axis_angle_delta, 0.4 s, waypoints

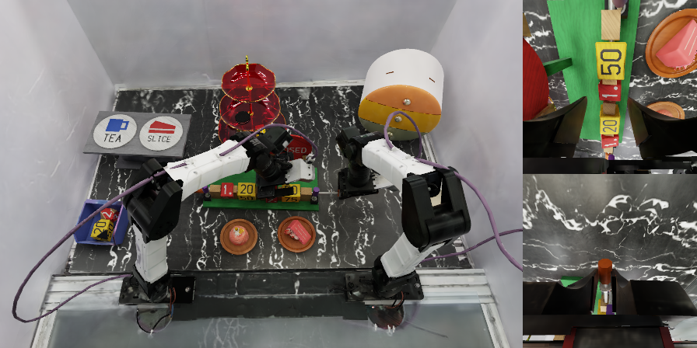R 264 -230 48, 2 -17 -98, -100 3 -3, 20. L 272 -15 86, 8 -40 -91, -99 2 -10, 65. Camera -189 3 940, 51 1 -86, -1 -100 -2

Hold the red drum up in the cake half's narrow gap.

right position: 0.0 0.0 0.1; rotation: 0.99 -0.08 0.12 0.6; gripper: 3.6
left position: 0.0 0.4 -3.2; rotation: 0.29 0.70 -0.66 0.8; gripper: 6.6
